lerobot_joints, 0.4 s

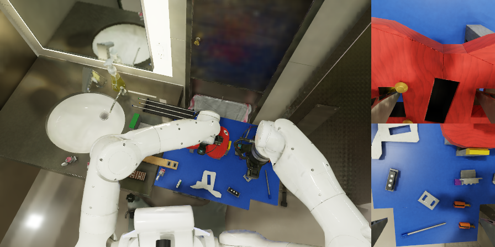R joints -82 50 90 -119 58 34 69, 306 -301 221, 9 -2 -100, 96 -27 9, 85. L joints -31 -99 33 -75 -9 -30 -53, 455 -152 92, 26 -9 -96, 30 96 0, 81. Camera 40 -39 1083, 44 -2 -90, -2 -100 1
{"right_j1.pos": -82.0, "right_j2.pos": 49.8, "right_j3.pos": 90.4, "right_j4.pos": -119.2, "right_j5.pos": 57.8, "right_j6.pos": 33.6, "right_j7.pos": 68.8, "right_grip.pos": 99, "left_j1.pos": -31.5, "left_j2.pos": -99.4, "left_j3.pos": 33.1, "left_j4.pos": -75.0, "left_j5.pos": -9.1, "left_j6.pos": -29.6, "left_j7.pos": -52.5, "left_grip.pos": 94}

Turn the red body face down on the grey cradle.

{"right_j1.pos": -82.0, "right_j2.pos": 49.8, "right_j3.pos": 90.4, "right_j4.pos": -119.2, "right_j5.pos": 57.8, "right_j6.pos": 33.6, "right_j7.pos": 68.8, "right_grip.pos": 99, "left_j1.pos": -31.2, "left_j2.pos": -99.6, "left_j3.pos": 33.2, "left_j4.pos": -74.9, "left_j5.pos": -8.9, "left_j6.pos": -29.4, "left_j7.pos": -52.4, "left_grip.pos": 89}
